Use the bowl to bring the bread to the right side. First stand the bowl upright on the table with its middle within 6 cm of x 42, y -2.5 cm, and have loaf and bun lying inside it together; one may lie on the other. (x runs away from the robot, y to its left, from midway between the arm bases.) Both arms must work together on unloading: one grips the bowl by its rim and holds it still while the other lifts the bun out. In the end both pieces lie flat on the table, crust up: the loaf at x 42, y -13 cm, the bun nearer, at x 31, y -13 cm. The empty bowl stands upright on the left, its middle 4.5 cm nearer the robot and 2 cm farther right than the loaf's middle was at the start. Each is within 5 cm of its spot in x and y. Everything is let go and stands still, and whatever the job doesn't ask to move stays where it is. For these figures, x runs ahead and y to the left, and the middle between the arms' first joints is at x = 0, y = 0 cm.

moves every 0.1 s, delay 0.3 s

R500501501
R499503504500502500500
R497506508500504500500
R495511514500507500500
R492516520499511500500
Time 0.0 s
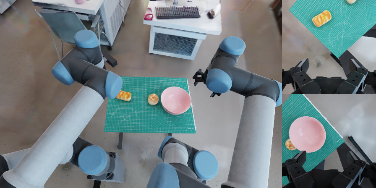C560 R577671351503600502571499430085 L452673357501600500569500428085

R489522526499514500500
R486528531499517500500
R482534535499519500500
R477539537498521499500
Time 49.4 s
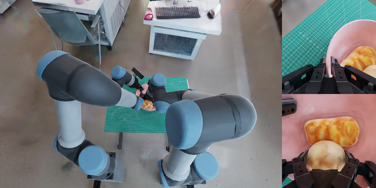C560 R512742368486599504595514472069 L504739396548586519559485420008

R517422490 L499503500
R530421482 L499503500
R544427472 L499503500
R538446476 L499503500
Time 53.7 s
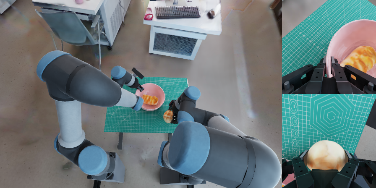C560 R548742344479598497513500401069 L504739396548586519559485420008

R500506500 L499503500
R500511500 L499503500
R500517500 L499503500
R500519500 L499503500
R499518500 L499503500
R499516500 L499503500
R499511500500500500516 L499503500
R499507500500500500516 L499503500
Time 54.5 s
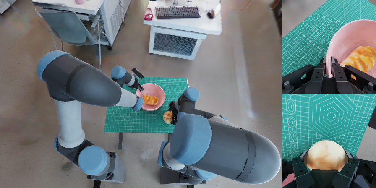C560 R548746344479598497513500401069 L504739396548586519559485420008

R499503500500500500516 L499503500
R499501500500500500516 L499503500
R499488500500500500515 L499503500
R499475499 L499503500
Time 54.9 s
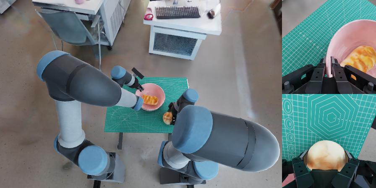C560 R548748345479598497513500401071 L504739396548586519559485420008

R495458505 L499503500
R490444512 L499503500
R481441524 L499503500
R473442533 L499503500
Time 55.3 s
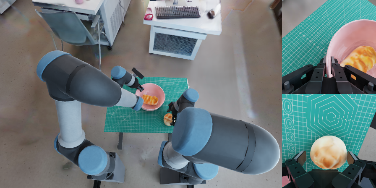C560 R547744345479598497512499401085 L504739396548586519559485420008

R471450535 L499503500
R472459533 L499503500
R479471524 L499503500
R486482516 L499503500
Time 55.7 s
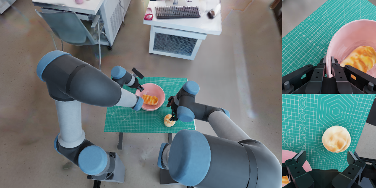C560 R542731351480598497512499401085 L504739396548586519559485420008

R492489509 L499503500
R496494505 L499503500
R498496503 L499503500
R498497502 L499503500
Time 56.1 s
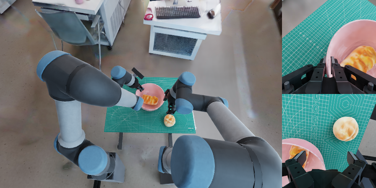C560 R538726355480598497512500401085 L504739396548586519559485420008

R499498501 L499503500
L499503500
L499503500
L499503500
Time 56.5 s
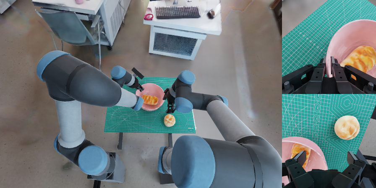C560 R538726356480598497513500401085 L504739396548586519559485420008

L499503500
R498500503500501500500 L499503500
R494501512500505500500 L499503500
R486503524500511500500 L499503500
R477506537500517499500 L499503500
R467510547500523499500 L499503500
R459513553501526500500 L499503500
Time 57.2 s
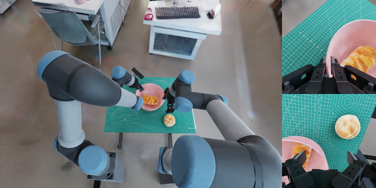C560 R537725357479598497510500401085 L504739396548586519559485420008

R455516553501527500500 L499503500
R456516547501525501500 L499503500
R464514537500520501500 L499503500
R475510524500513501500 L499503500
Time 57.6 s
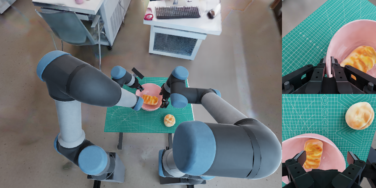C560 R529728368480598502492500400085 L504739396548586519559485420008

R485507514500508500500 L499503500
R492504508500504500500 L499503500
R496502504 L499503500
R498502502 L499503500
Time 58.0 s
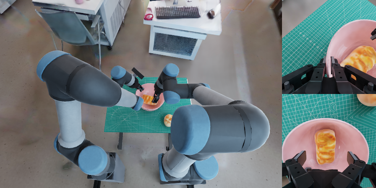C560 R521730377480598505476500403085 L504739396548586519559485420008

L499503500
L499503500
L499503500
L499503500
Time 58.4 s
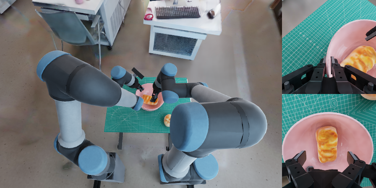C560 R520731377480598505475500403085 L504739396548586519559485420008

L499503500
L499503500
R499505500500499500500 L499503500
R497511500500498500500 L499503500
R495515500 L499503500
R494520500 L499503500
R494522500 L499503500
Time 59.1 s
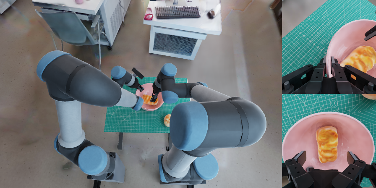C560 R520732378480598505475500403085 L504739396548586519559485420008

R494524499 L499503500
R494525499 L499503500
R496520499 L499503500
R496521499 L499503500
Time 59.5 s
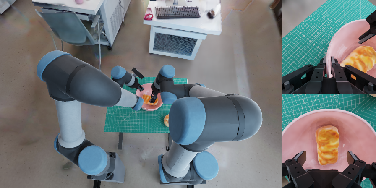C560 R518736378480598505476500403085 L504739396548586519559485420008

R496521499 L499503500
R495523499 L499503500
R495524499 L499503500
R496520498 L499503500
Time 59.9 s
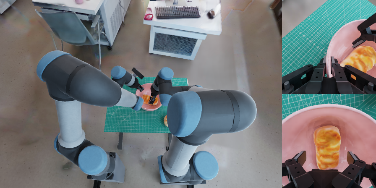C560 R517741379480598505476500403085 L504739396548586519559485420008

R497516498 L499503500
R497513498 L499503500
R498510498499499500460 L499503500
R499508498499499500460 L499503500
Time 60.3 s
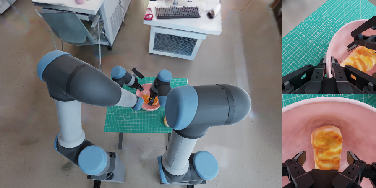C560 R516746379480598505476500403085 L504739396548586519559485420008

R499506498499499500460 L499503500
R500504498 L499503500
R500502499500500500460 L499503500
R500501499500500500460 L499503500
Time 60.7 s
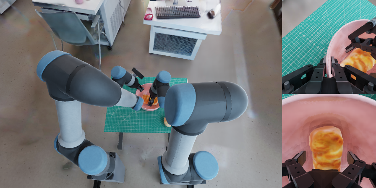C560 R516748379480598505477500403072 L504739396548586519559485420008

R501495499500500500460 L499503500
R503489498500500500460 L499503500
R505484497500500500460 L499503500
R506479498 L499503500
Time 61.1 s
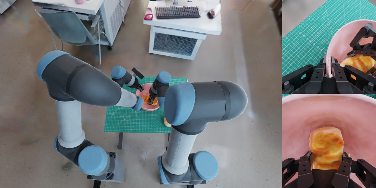C560 R516748379480598505477500403050 L504739396548586519559485420008

R507476498 L499503500
R507478498 L499503500
R507477499 L499503500
R508477500 L499503500
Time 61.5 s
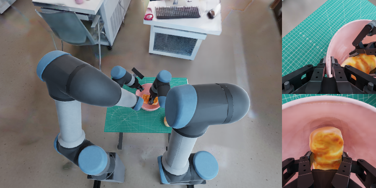C560 R516745378480598505477500403050 L504739396548586519559485420008

R508475500 L499503500
R508474500 L499503500
R508473500 L499503500
R508473500 L499503500
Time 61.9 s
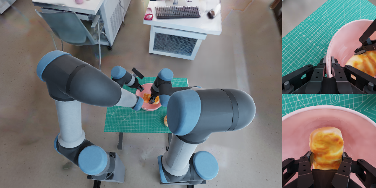C560 R518740377480598504477500403050 L504739396548586519559485420008

R508472500 L499503500
R508475500 L499503500
R508475500 L499503500
R509476500 L499503500
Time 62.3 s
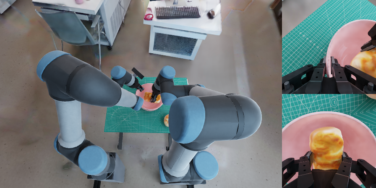C560 R520735377480598504477500403050 L504739396548586519559485420008

R510475500 L499503500
R511475500 L499503500
R511474500 L499503500
R511475499 L499503500
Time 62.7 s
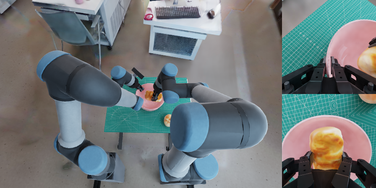C560 R521730376480598504477500403050 L504739396548586519559485420008

R511476499 L499503500
R510477499 L499503500
R508481500 L499503500
R512476499 L499495500
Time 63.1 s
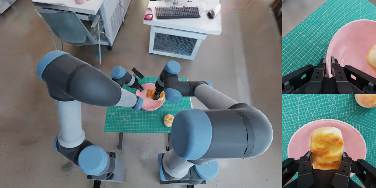C560 R524725376480598504477500403050 L504739396548586519559485420008

R516469498 L499486500
R514473498 L499485500
R511478499 L499486500
R507486500 L499490500
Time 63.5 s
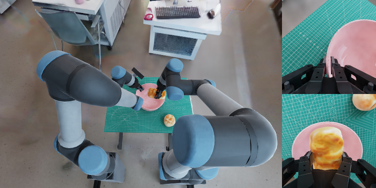C560 R526720376480598504477499403050 L504739396548586519559485420008

R504491501 L500492501
R503494501 L500493501
R502495501 L500494502
R502496501 L500494502
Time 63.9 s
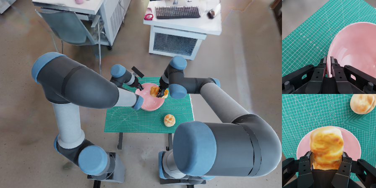C560 R528716375480598504477500403050 L504736396547586518559485421007

R501497501 L500494502
L500494501
L500494501
L500494501
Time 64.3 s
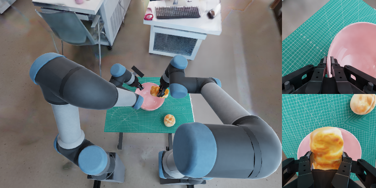C560 R529715375480598505477500403050 L504735396547586518559485420007

L500494502
L500495502
L500496502
L500497502
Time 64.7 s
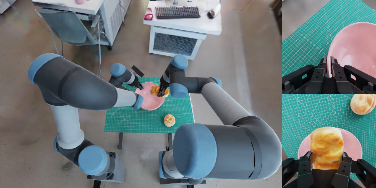C560 R529714375480598505477500403050 L503734396547586518559485420007

L500498502
L500499501
hold
hold
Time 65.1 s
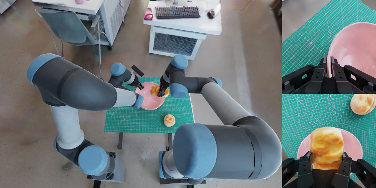C560 R529714376480598505477500403050 L504733396547586518559485420007

hold
L487500502
L456500506
L417501507499500501493
L384501504
L400501501
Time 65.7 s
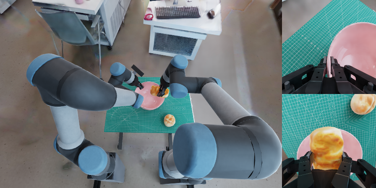C560 R529715376480598505477500403050 L502733397547586519559485421007

L397501494500500500493
L416500491
L440501491
L462501492
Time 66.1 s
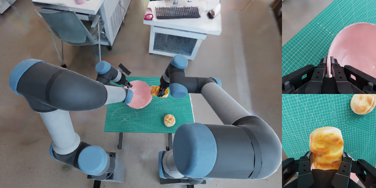C560 R529715376480598505477500403050 L478733398546587518559485421007

L480501494
L490501496
L496501497
L498502497
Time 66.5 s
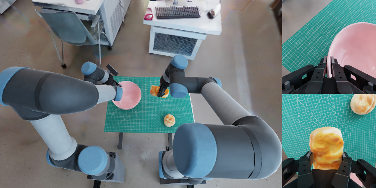C560 R529715376480598505477500403050 L464732397547586519559486421007

L500502497
L500501498
hold
hold
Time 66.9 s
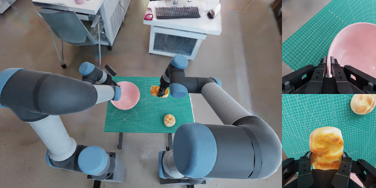C560 R529715376480598505477500403050 L462733396547586519559485421007

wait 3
R506510502
R519534506
R536564508
R551588506
R556597501
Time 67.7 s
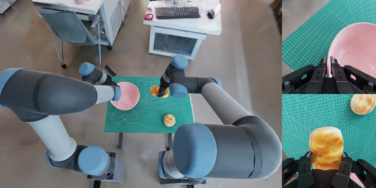C560 R529716376480598505477500403050 L462733396547586518559485421007

R550585497
R536560495
R522537496
R512519497
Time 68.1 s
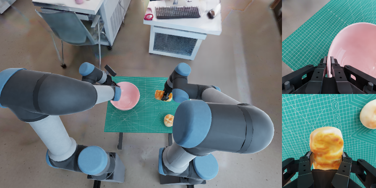C560 R541736377480598505477500403050 L462733396547586518559485421007

R506509499
R503504500
R502502500
hold
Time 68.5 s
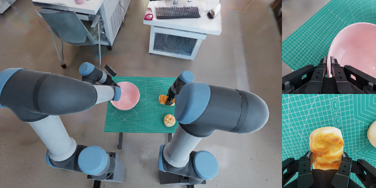C560 R546745376480598505477500403050 L462733396547586519559485421007

hold
hold
hold
hold
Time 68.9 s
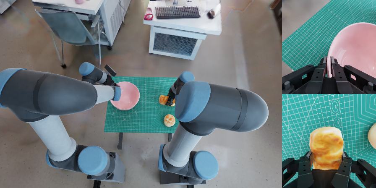C560 R546746376480598505477500403050 L462733396547586519559485421007

hold
R500504500 L500506500
R500509500 L500512500
R500514500 L500518500
R500514500 L500519499
R500514500 L500519499
R500513500 L500518498
R500509500500500500535 L500513498499500499529
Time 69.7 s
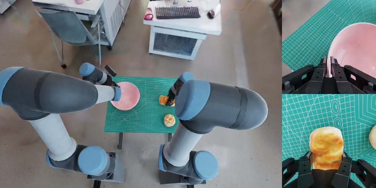C560 R546748376480598505477500403050 L463735396547586519559485421007

R499506500500500500535 L500509498499500499529
R499503500500500500535 L500507498499500499529
R499502500500500500535 L499505498499500500529
R503485499500500500530 L492492495499500500520
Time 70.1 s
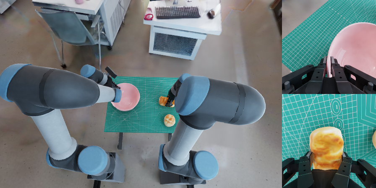C560 R546750376480598505477500403050 L463738397547586519559485420007

R506469498500500500516 L485479493499500500506
R510448497 L476462489
R514431497 L469447487
R515429498 L469446488
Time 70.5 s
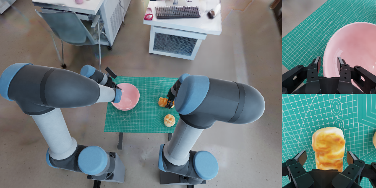C560 R547749376480598505477500403085 L462737396547586519559485420036

R514433498 L471448489
R510450499 L479462492
R507466500 L486475495
R504480500 L492486497
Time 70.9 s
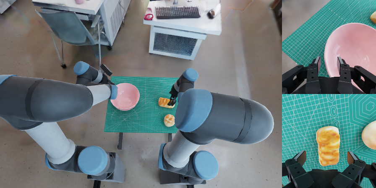C560 R550735375480598504477499403085 L455726393547586518559484421036

R502488501 L496493499
R501493501 L498497500
R501495502
R501496502
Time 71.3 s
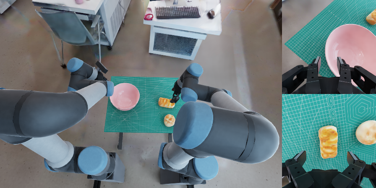C560 R551728375480598504477499403085 L452720392547586518559484421036

R501498501 L501502500
L501502500
L501502500
L501502500
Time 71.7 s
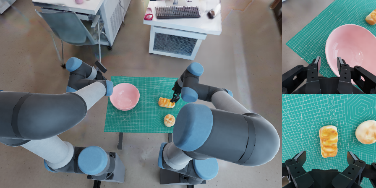C560 R551726375480598505477500403085 L452719392548586518559484421036

L501503499
L501502499
L501502499
hold
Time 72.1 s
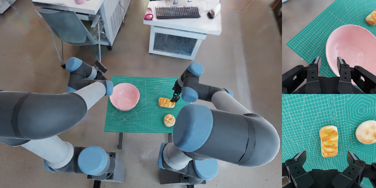C560 R551726375480598505477500403085 L452719392548586519559485421036

hold
hold
hold
hold
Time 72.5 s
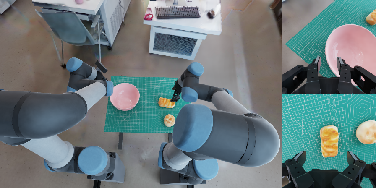C560 R551726375480598505477501403085 L452720392548586518559484421036

hold
hold
hold
hold
